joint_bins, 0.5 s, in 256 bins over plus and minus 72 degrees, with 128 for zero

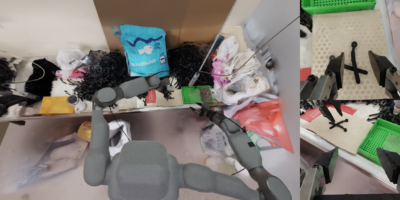R joints 23 -11 -74 110 69 -12 -27, 457 -335 154, 64 50 -59, 61 -79 0, 59. L joints -32 -85 87 -62 -75 28 35, 562 -179 71, 4 -50 -86, -100 -8 0, 35. Camera 34 -12 1203, 40 0 -92, 4 -100 2

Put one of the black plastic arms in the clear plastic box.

128 128 128 128 128 128 128 152 132 126 129 132 128 127 126 72
